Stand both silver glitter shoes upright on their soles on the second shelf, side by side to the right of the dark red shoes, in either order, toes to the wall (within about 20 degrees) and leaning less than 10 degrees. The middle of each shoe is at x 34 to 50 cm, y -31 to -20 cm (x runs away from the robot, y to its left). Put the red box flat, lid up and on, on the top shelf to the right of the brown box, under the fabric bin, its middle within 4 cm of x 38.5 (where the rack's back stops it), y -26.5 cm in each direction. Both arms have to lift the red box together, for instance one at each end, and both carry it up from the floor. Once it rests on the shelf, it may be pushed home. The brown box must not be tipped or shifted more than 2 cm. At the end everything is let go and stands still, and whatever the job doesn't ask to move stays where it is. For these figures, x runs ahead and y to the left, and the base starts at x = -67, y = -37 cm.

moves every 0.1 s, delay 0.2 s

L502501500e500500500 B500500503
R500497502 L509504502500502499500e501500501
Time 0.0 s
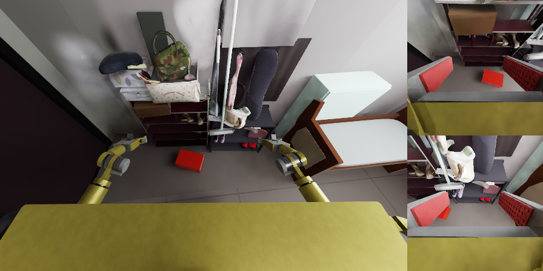C556 R603701377501569573600500499085e608641237 L391696381497567574600500503084e388641238 E500556

R501497502 L515508503501504498500e501500501
R500498502 L522512504501505497500e501500501
R500498502 L528517504501507497500e501500502
R500498502 L533520503502508497500e501500502
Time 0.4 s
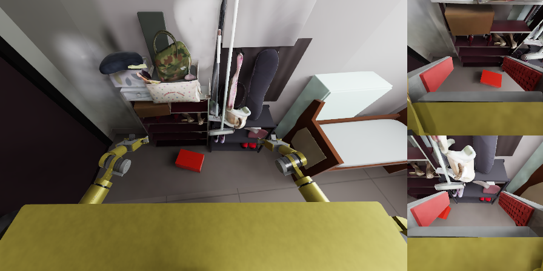C556 R603701377501569573600500499085e608641236 L396699382502566575600498499084e388641239 E500556

L536522501503508496500e502500502
L539524500503508495500e502500502
L539525498503508494500e502500503
L538524495504508494500e502500503
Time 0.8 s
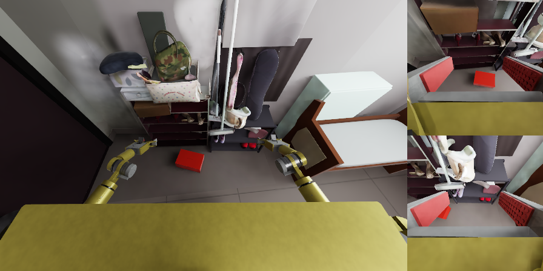C556 R603701377501569573600500499085e608641236 L411709383516562577599492486084e388641239 E500556

L536525492504507494500e501500503
L532524490505506494500e501500504
L527523488505504494500e502500504
L522522486505503494500e502500504
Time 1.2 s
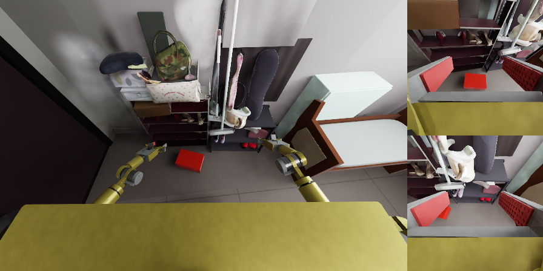C556 R603701377501569573600500499085e608641237 L426719380530553579595485475084e388641241 E500556

L515520484506501495500e502500504
L508519482506500497500e502500503
L502517482505499496500e502500504
L496516481505498498500e502500504
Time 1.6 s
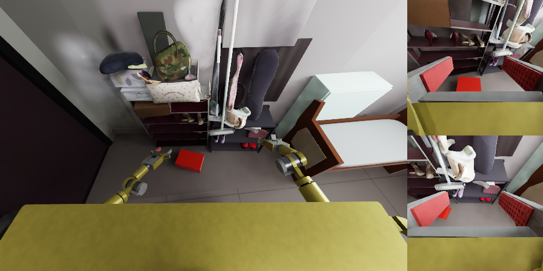C556 R603701377501569573600500499085e608641237 L431728373535543583594480471084e389641242 E500556

L490513480506496500500e502500504
L485510480506496500500e502500504
L481509480506496501500e502500504
L478507480506495503500e502500504
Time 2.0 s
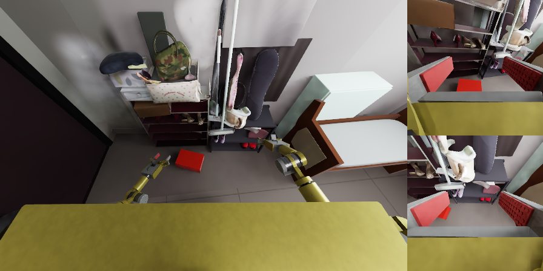C556 R603701377501569573600500499085e608641237 L425734363530533590595482474084e389641244 E500556

L476504480505495504500e501500501
L476502481504495504500e501500500
L477500482504495504500e502500502
L479499484504496504500e503500505
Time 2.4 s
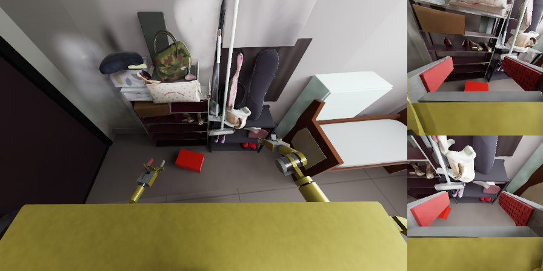C556 R603701377501569573600500499085e608641237 L415734356522526594597489480084e390641245 E500556

L482499487504497504500e503500507
L486499490503498504500e502500506
L493498494502499503500e500500499
L496499496e501500496
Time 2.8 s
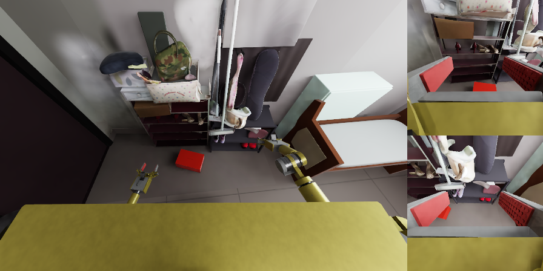C556 R603701377501569573600500499085e608641237 L405734349515522596599496485084e390641246 E500556

Le501500496
L502500501
L503500501
L503500501
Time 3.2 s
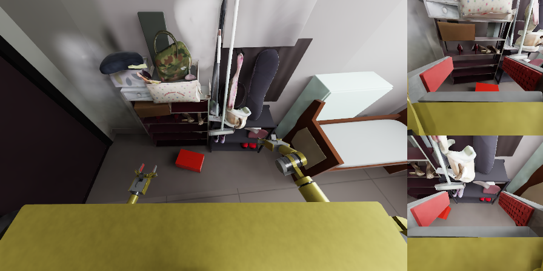C556 R603701377501569573600500499085e608641237 L404733348515521597599497485084e390641247 E500556

L503500501
L502500501
hold
R499505497499502501488 L501502501502500500488
R498510494498503502488 L501504500504500500488
R497512493498503503491e512519499 L502505502507500500491
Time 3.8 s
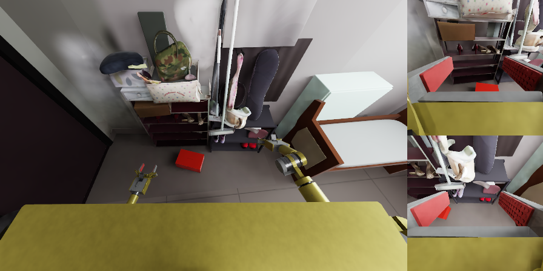C556 R603701377501569573600501498082e609643237 L404734347514522597599498486082e391643248 E500556

R497514494499504503500e518523500 L500507501507500500500
R498514493499503501500 L500508501507500500500
R497514493498503502500 L499507501507500500500
R496514494498504503500 L499506501507500500500
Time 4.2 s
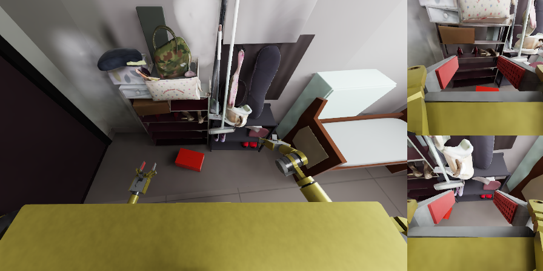C557 R602700370502571570600504492070e612644233 L406729343514512598599498487070e393645244 E500556

R497510497499503502500e508518503 L499505500505500500500
R497509496499502501500e510517503 L499505500504500500500
R498511494499503501500 L499505501505500500500
R496513494498504503500 L499505501506500500500
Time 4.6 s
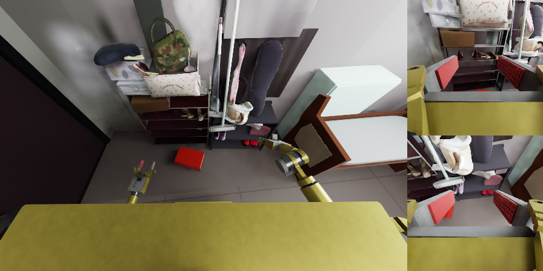C556 R603697369503573568599507488070e614645235 L408724343513506599599499487070e395645244 E500556

R496514494498503503500 L499506501506500500500
R497514495499504502500 L499507500506500500500
R497514494498504502500 L499506500506500500500
R496513494498503503500 L500506500505500500500
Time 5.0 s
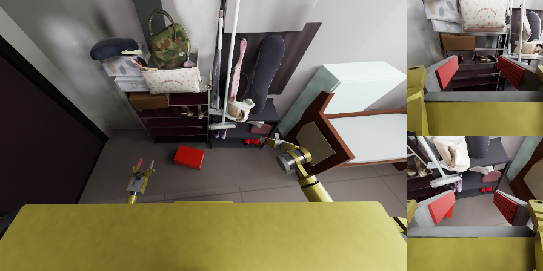C556 R602691370505575566598510481070e613643240 L408714348513497599599500487070e395643248 E500556

R497509497499502502500 L500504500504499500500
R497510496499503502500 L499507501500499500500
R497512494499504502500 L499513500496500500500e504498509
R497512493498504502500 L498512499495500500500e505496511
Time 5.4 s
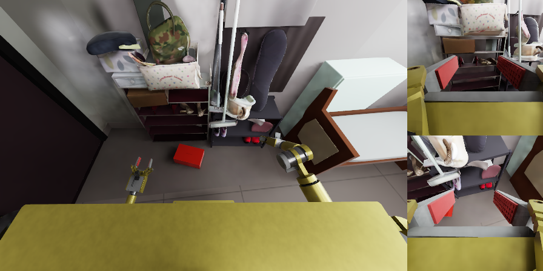C556 R598687370504576564597513478070e608641241 L405710346512495599599501488070e394640247 E500556

R497513493498504503500 L498512501495498500500e500497508
R497511493498503503500 L501510500496500501500
R497512493498503502500 L499511500496500501500
R497511493498504502500 L498510501496499500500
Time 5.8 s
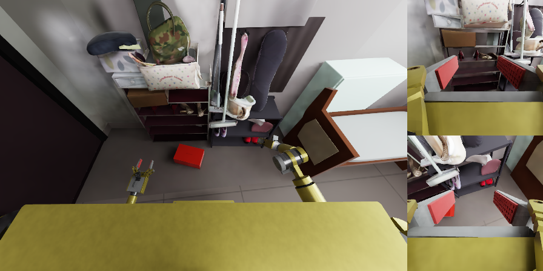C556 R596692367505578562595515473070e605641239 L405716346511501599599500489070e395641249 E500556

R498508495499503502500 L499505501e520496524
R498508496499503502500e505501499 L499505501497500500500e520496524
R498511494498503502500e505501500 L502508502496502502500e517496516
R498512493498503502500 L498508503497500502500
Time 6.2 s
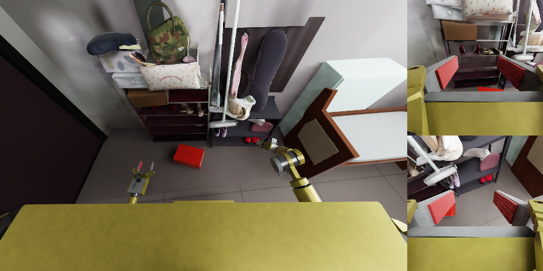C556 R595697364505580560592519467070e602641238 L404722345511510599599499489070e398640253 E500556

R497512493498504502500 L495508502497498501500
R496512493498504502500 L496508503497499501500
R497511493498504503500e504501499 L497508503496499501500
R497511493498504503500e507501499 L498508502496499500500e508496511
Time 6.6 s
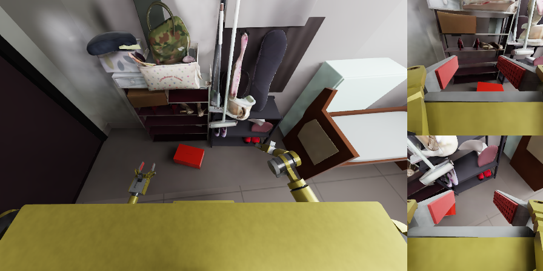C556 R594702362506582558590520462070e602641237 L405727345510516598600498490070e401639256 E500556

R499507496 L498503503e500498506
R498508495499502501500 L495503502499499501500
R497511493498503502500 L497508502497500501500
R497512493498504503500e503501500 L496509502496500501500e505496511
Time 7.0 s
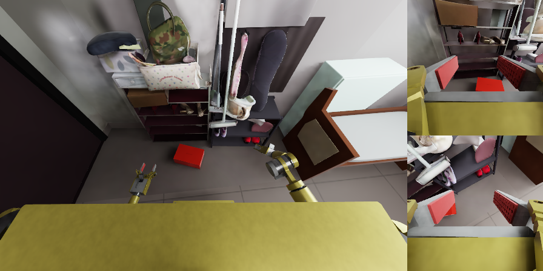C556 R593706359507583555588522457070e603641236 L405732346509521597600497492070e402639257 E500556

R497511494498504503500e505501500 L497508502496499501500e506496512
R498512493498503502500 L496507503496499501500
R497511493498504502500 L496508503497499501500
R497512493498504502500 L497508503497500501500
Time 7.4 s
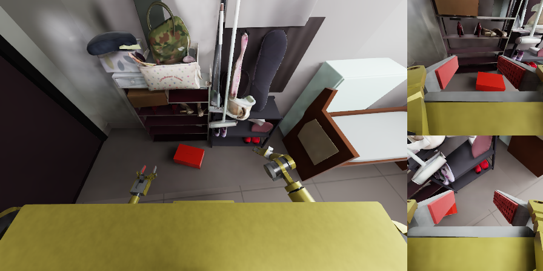C556 R592712356506585552584524451070e602641236 L404739345508530595600497492070e403639258 E500556

R498508496e507501501 L496504502e503497508
R498508495499502502500e509501501 L497504503498499501500
R498510494498503502500 L499508502496500501500e504496510
R497511493498504502500 L496507503496499501500
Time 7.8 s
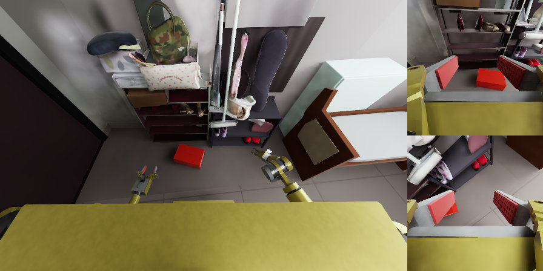C556 R591715354507586551581525447070e602641235 L404743345508534594600497493070e403638259 E500556

R497511493498504502500 L494507503497499501500
R497512493498504502500e505501501 L497508504497500501500e497499505
R497512494498504503500e508501502 L495508503496499501500
R498511494498503502500 L495508503496499501500
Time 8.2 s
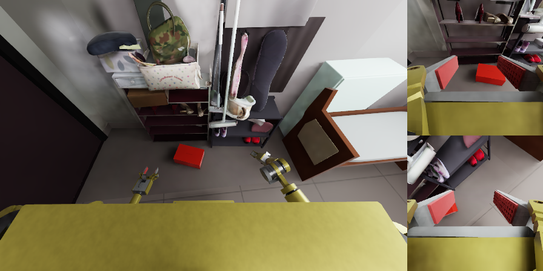C556 R590721351507588547576526441070e601641235 L404748345507541591600496494070e404638260 E500556

R498507495 L496504504
R498508495499502502500 L496504503499499501500
R497511494498504503500 L495507502497499501500
R497512493498504502500e504501502 L496508503496499501500e501498507
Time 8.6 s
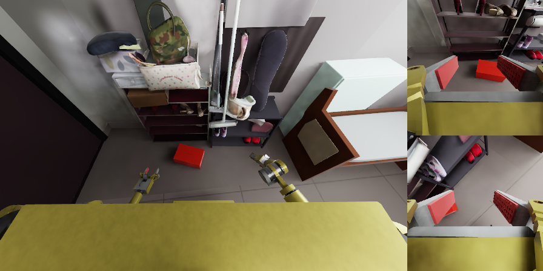C556 R589725348506589545573527437070e602641235 L404754344506547588600496495070e403638261 E500556

R497511493498503502500e507501502 L496508504496499501500
R498511493498503502500 L495508503497499501500
R497511494498504502500 L495509503497499501500
R497512493498504502500 L494509502496499500500
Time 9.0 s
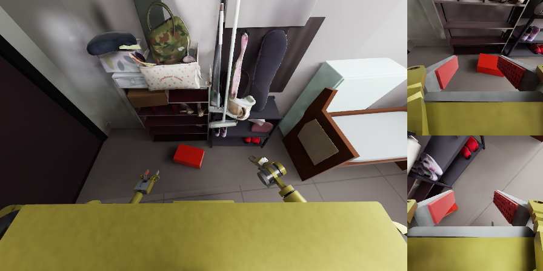C556 R588730345505591542569527433070e602641235 L404759345506553585600496496070e401638260 E500556

R498507496499503502500e506501501 L495505502e501499503
R498507495499502502500e508501502 L496505503498499501500
R498511494498503502500 L496510501496499501500e497501496
R498512493498504502500 L496510502496499501500
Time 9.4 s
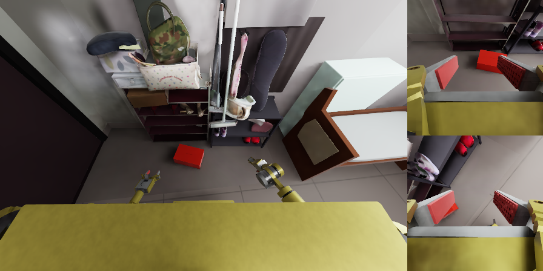C556 R587735343504592539564528428070e602642235 L403764344505559581600496497070e397639258 E500556

R497512494498504502500 L494511502497498501500
R497512493498504503500e504506501 L496512502497499501500
R497513493498503503500e506506500 L497513502496499500500
R498513493498503502500 L497512502496499500500
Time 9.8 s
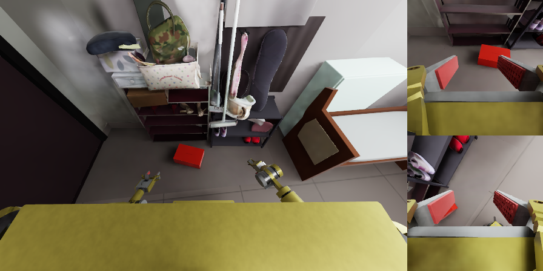C556 R585738340503593537558528424070e602642235 L402769343504564577600496498070e396639258 E500556

R498509495499503501500 L496507502
R497509496499503501500 L496507503497499501500
R497511494498503502500e505505502 L496511502496499501500
R497512493498503503500e508508501 L496511503497499501500
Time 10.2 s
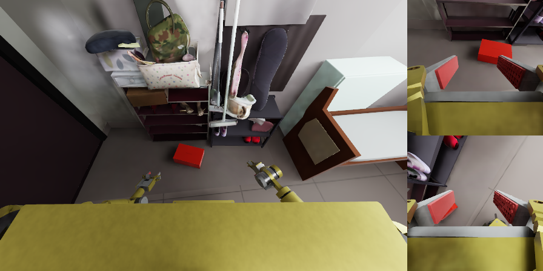C556 R587740339503594534554527420070e604641237 L405771344504569572600496498070e399637262 E500556

R498513494499504502500 L497513502496499501500
R498513493498504502500 L497512502496498501500
R497513493498503503500 L497511503496498501500
R497513494498504503500 L496512502496499501500
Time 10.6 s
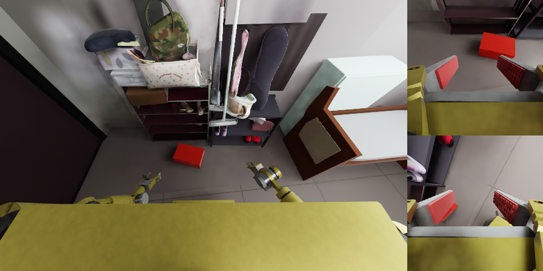C556 R585743334501595532548527417070e602642234 L403775344504574568600496499070e398637265 E500556

R498509496499503501500 L495507503
R498509496499502501500e507506501 L496508503498499500500
R497511494498503502500e509508502 L496511502496498500500
R498513494498504502500 L495513502496499501500
